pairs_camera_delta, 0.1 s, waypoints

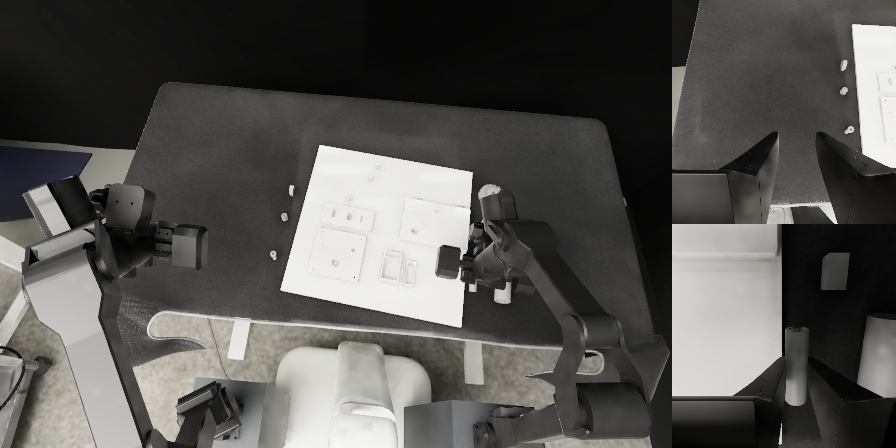R 287 114 849, 0 37 93, 98 19 -7, 12. L -271 9 647, 8 -24 97, 99 12 -5, 25. Camera 854, 2 -43 -90

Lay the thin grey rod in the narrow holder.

R: position x=-56 y=-8 z=+4 rotation rx=+0.4 ry=+0.1 rz=+0.3 grip=-6 | L: position x=+1 y=+0 z=+0 rotation rx=+0.0 ry=-0.3 rz=+0.0 grip=+1
